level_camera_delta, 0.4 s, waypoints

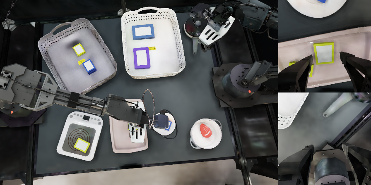R 271 691 396, 0 100 -1, 72 0 69, 52. L -26 806 92, 1 100 0, 0 0 -100, 52. Camera 833, -1 96 28, 100 1 0

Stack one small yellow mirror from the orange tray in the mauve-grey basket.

R500500500500500500501 L495511502501499503501
